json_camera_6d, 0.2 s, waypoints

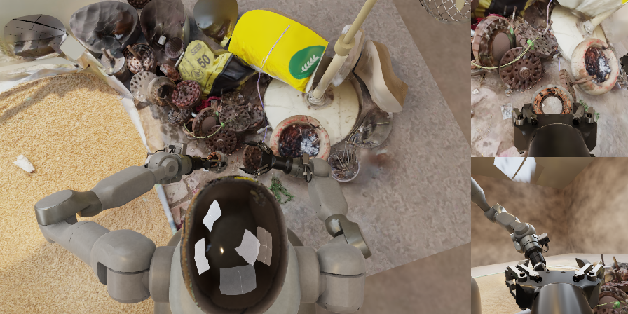R 17 -7 1337, -97 -20 -15, 13 -91 38, 97. L -68 19 1465, 58 -4 81, 81 14 -57, 77. Camera 1552, 0 -31 -95
{"right": {"position": [0.017, -0.007, 1.337], "rotation": [0.213, -0.353, -0.911, 0.127, -0.914, 0.384], "gripper": 0.097}, "left": {"position": [-0.068, 0.019, 1.465], "rotation": [0.095, -0.989, -0.116, 0.810, 0.144, -0.569], "gripper": 0.077}}

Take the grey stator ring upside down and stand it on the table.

{"right": {"position": [0.017, -0.007, 1.337], "rotation": [0.213, -0.353, -0.911, 0.127, -0.914, 0.385], "gripper": 0.097}, "left": {"position": [-0.066, 0.009, 1.443], "rotation": [0.016, -0.994, -0.106, 0.715, 0.086, -0.694], "gripper": 0.036}}
